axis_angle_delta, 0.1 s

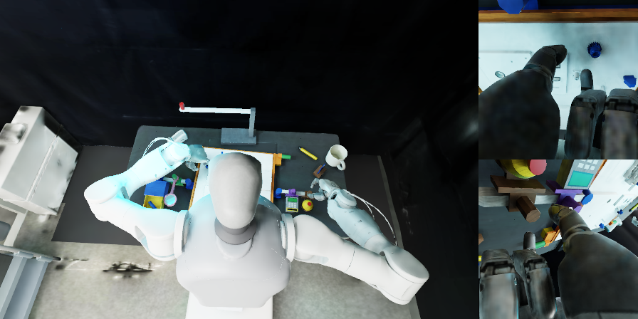R 288 -352 119, 10 38 -92, -90 43 8, 36, tips -49 -74 200, -45 -120 200, -24 -78 97, -3 -79 92, 16 -86 81. L 415 190 109, 9 9 -99, 61 -79 -2, 32, tips -46 77 195, -44 118 195, -24 80 99, -4 81 93, 14 86 82. Camera -173 -13 1281, 47 1 -88, 2 -100 1

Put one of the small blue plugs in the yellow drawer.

right position: 0.0 0.0 0.0; rotation: 0.21 -0.81 -0.55 0.1; gripper: 3.8; index: 0.0 0.0 0.0; middle: 0.0 0.0 0.0
left position: 4.6 -4.5 -1.3; rotation: -0.45 0.28 -0.85 2.4; gripper: 3.5; thumb: 0.0 0.1 0.0; index: 0.0 0.0 0.0
